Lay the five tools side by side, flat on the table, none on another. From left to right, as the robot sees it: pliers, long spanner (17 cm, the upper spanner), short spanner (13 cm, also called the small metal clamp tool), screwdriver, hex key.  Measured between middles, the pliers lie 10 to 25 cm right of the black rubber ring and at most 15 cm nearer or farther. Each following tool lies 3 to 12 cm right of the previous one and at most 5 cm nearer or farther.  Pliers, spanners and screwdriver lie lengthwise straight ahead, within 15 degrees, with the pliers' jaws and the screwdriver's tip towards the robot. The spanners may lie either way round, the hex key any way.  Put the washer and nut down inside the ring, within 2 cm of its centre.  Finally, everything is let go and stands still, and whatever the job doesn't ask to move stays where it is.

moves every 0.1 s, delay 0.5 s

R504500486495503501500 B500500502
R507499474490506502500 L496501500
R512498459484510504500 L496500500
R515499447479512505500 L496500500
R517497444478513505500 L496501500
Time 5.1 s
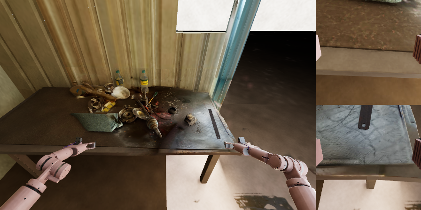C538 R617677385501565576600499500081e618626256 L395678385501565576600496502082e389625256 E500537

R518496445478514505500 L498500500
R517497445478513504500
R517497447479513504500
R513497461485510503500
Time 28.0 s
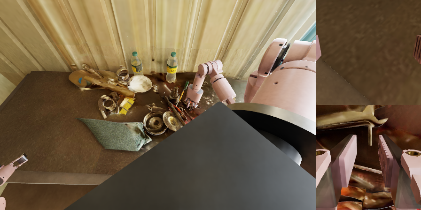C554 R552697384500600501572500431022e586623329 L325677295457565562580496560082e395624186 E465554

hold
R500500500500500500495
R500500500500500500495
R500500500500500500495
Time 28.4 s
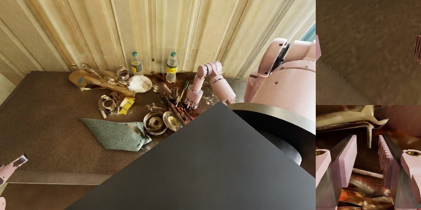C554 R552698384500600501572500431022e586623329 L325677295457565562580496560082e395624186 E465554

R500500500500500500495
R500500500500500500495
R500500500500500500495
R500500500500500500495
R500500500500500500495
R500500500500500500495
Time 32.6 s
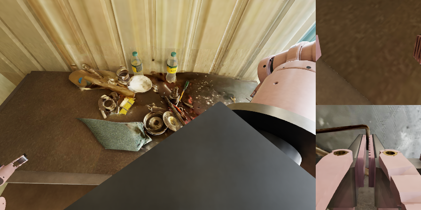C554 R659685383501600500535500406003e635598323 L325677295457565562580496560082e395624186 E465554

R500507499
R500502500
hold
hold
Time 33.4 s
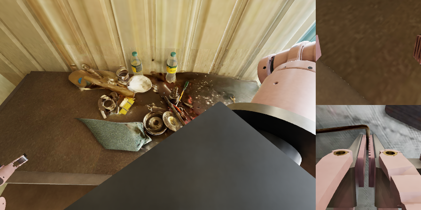C554 R668698383501600500530499405003e635596331 L325677295457565562580496560082e395624186 E465554

R500500500500500500509
hold
hold
hold
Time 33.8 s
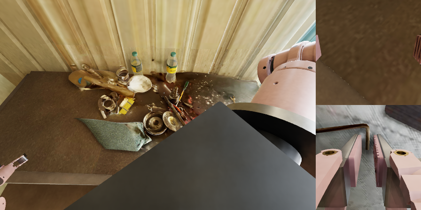C554 R668698383501600500530499405031e635596331 L325677295457565562580496560082e395624186 E465554

R500484500
R500468500
R483461505
R465460511e518477487
R451473515e512482496
R442485516
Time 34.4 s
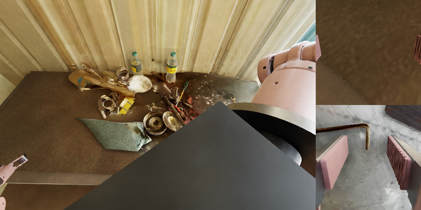C554 R667696383501600500530499405039e636594329 L325677295457565562580496560082e395624186 E465554

R437489519
R437489520
R437489521
R436489521
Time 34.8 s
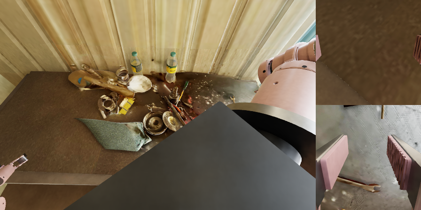C554 R655681387501600500528500404039e641589326 L325677295457565562580496560082e395624186 E465554

R436490524
R437491527e480498541
R438494530e474497544
R441496532
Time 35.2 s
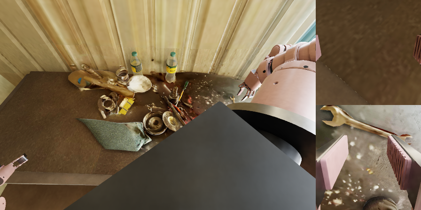C554 R628677395501600500529499404039e638589333 L325677295457565562580496560082e395624186 E465554

R440497536
R440498538
R440499537501492500500
R441501537502485499500
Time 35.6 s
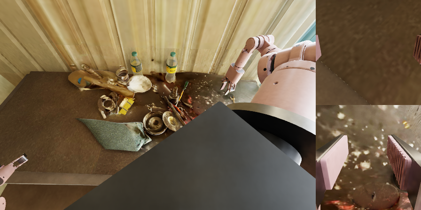C554 R597674407500600500530499405039e627590351 L325677295457565562580496560082e395624186 E465554

R451502531504476497500
R459503524505469496500
R469506518505468495500
R473506515505468496500
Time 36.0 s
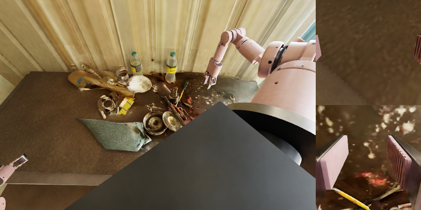C554 R573674422502600501538500407039e609589367 L325677294457565562580496560082e395624186 E465554

R477516513504470496500
R480524512504473495500
R487528505502485497500
R495529501500495500500
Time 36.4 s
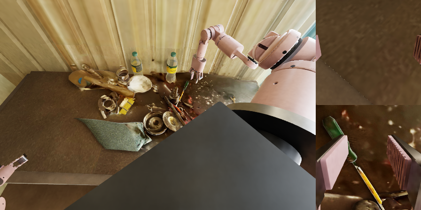C554 R557676432506599510575502434039e593590373 L324677294457565562580496560082e395624186 E465554

R499517499
R499505498
hold
hold
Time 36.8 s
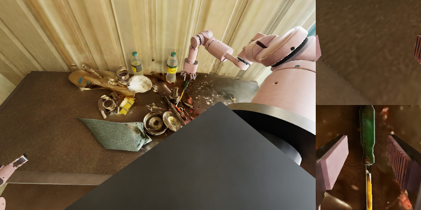C554 R551685437507598517591500459039e587592373 L325677294457565562580496560082e395624186 E465554

R502507500
R503516498
R501515497
R500511499
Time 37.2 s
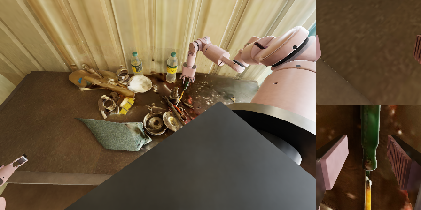C554 R551690436507599516592500461039e584594372 L325677294457565562580496560082e395624186 E465554

R500507500
R500504499
hold
hold
hold
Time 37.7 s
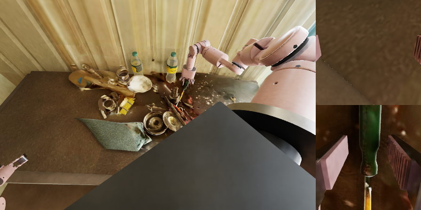C554 R552695436507598516592500461039e583595371 L325677294457565562580496560082e395624186 E465554

hold
R499500500500501499460
R500500500500501499460
R499500500500500500472
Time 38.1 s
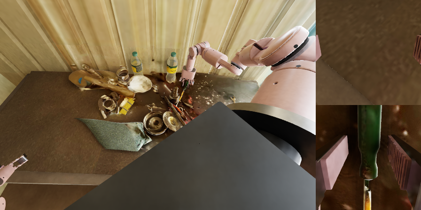C554 R552696436507598516592500461039e582596371 L325677294457565562580496560082e395624186 E465554

R500500500500500500482
R500500500500500500482
R500500500500500500482
R504496498
R509492496500498500490
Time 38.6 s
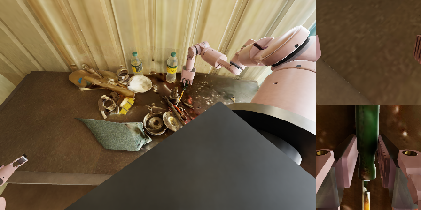C554 R552696436507598516592500461019e582596371 L325677294457565562580496560082e395624186 E465554

R510477495500496500490
R511463496500497500490
R510465498501497500490
R507472499
R505486499
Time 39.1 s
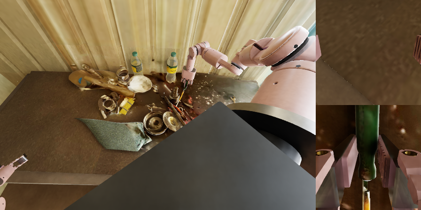C554 R553695434507599516592500461019e585595371 L325677294457565562580496560082e395624186 E465554

R502496501
R500499500
hold
hold
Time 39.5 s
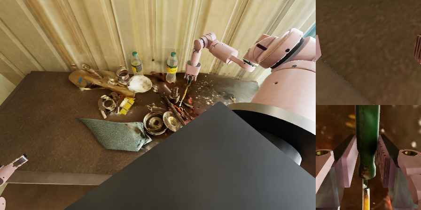C554 R557682432506599516593500464019e594592372 L325677294457565562580496560082e395624186 E465554

hold
R513492497500495500490
R525484494500491500490
R546481492500490499490
R560482489500488499490
R570489488500490498490
R571496487500491498490
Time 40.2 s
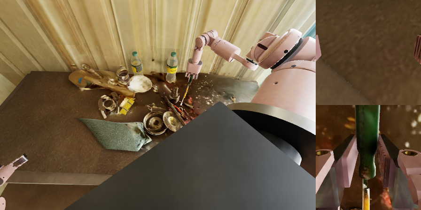C554 R558679432505599516594501467019e601588371 L324677294457565562580496560082e395624186 E465554

R571500486499492498490
R571501485499493498490
R569501486500495499490
R568502485500497500490
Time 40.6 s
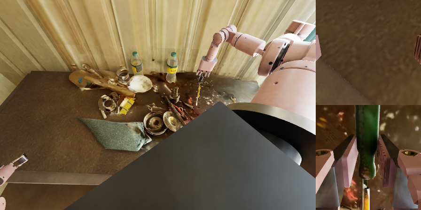C554 R584671428502598518599501484019e623577365 L325677295457565562580496560082e395624186 E465554

R567503484500498500490e515516463
R566503484500499500490e510516467
R563505483
R564507482
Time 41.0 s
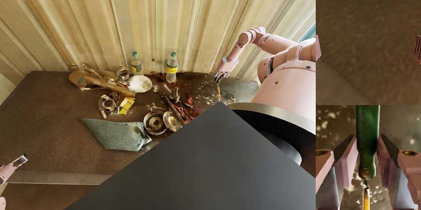C554 R609671424502598518600499495019e635575353 L325677295457565562580496560082e395624186 E465554

R559519483496501500490
R552530485493501500490
R528539493494501500490
R508545498496501501490
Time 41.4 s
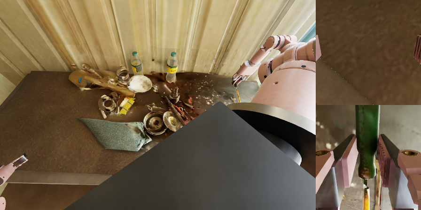C554 R637672418501598518600499499019e641579341 L325677295457565562580496560082e395624186 E465554

R498538502
R496530502
R496518502
R497508501
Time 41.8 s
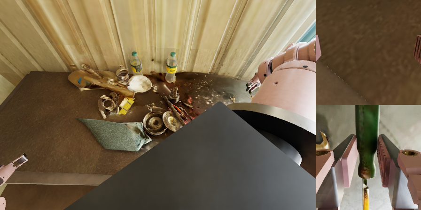C554 R659685410502599510600498496019e637583343 L325677295457565562580496560082e395624186 E465554

R499502501
hold
hold
hold
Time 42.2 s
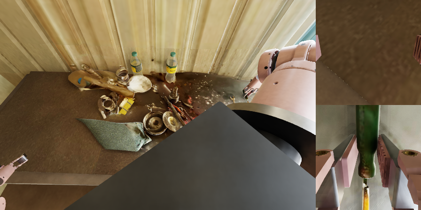C554 R658697412501600509600499499019e627590352 L325677294457565562580496560082e395624186 E465554

R500500500500500500514
R500500500500500500512
R499500500500500500510
hold
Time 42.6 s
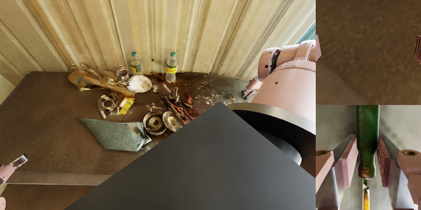C554 R658698412501600509600499498019e625591353 L325677295457565562580496560082e395624186 E465554

hold
hold
hold
R500485500
R500469500
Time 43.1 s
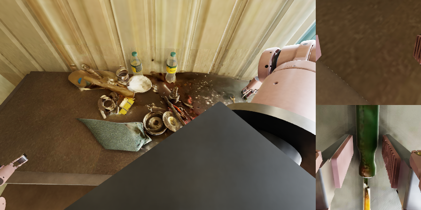C554 R658698411501600509600500497029e627590352 L325677295457565562580496560082e395624186 E465554

R485464495
R466464493
R451479488
R441493488
R436498489
R436498489e494513497
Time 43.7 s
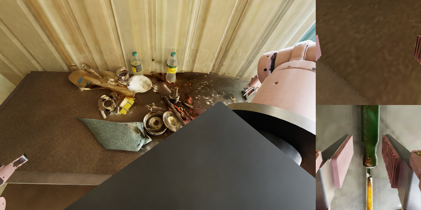C554 R652686411500600509600500496029e635585345 L325677295457565562580496560082e395624186 E465554

R435498490e490516502
R433497493
R434498491500495500500
R435498491499491500500
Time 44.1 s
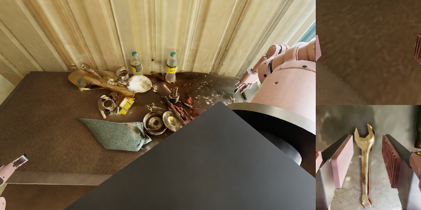C554 R630682408501600510600500496029e640582339 L325677295457565562580496560082e395624186 E465554

R435497491499484499500
R434496492499477499500
R437496493498472499500
R441496494497468499500e467505530
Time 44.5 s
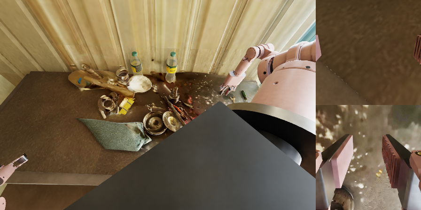C554 R603682403501600509600499499029e636585343 L325677295457565562580496560082e395624186 E465554

R445496495497467499500e464509525
R447497494498468500500
R452507495498471500500
R456518495498473500500
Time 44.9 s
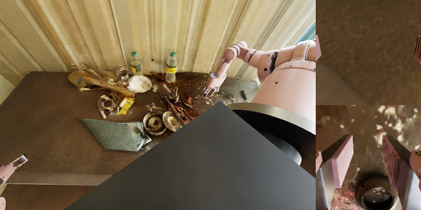C554 R576681398500600505596499529029e626587355 L325677294457565562580496560082e395624186 E465554

R473524497499486500500
R490526499499497500500
R498516498
R499504499
